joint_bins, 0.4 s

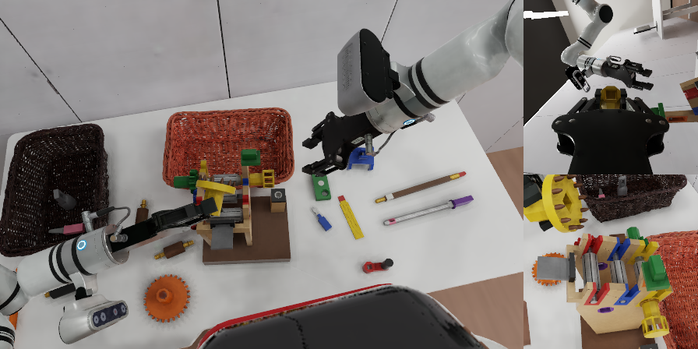R joints 49 89 -80 -92 -105 -106 151, 373 -101 297, 15 51 -85, 96 -27 1, 41. L joints -18 -104 89 52 45 98 31, 301 71 337, 9 -97 22, 27 -19 -94, 24. Camera 112 38 792, 44 -10 -89, -21 -98 0

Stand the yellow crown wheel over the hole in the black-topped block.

128 128 128 128 128 128 128 175 126 127 127 124 129 130 131 0
